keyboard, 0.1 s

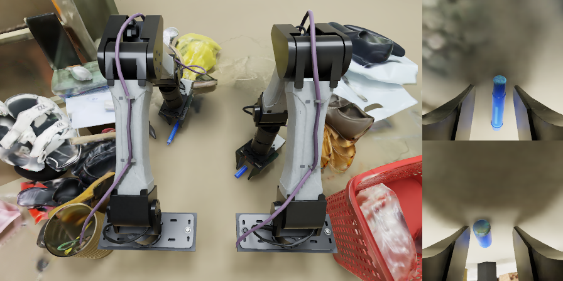R 103 729 300, -12 97 -19, 67 -5 -74, 46. L -139 725 491, 4 99 16, 95 1 -31, 41. Camera 743, -1 87 49, 100 1 0

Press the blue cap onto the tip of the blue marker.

R> f1 w1
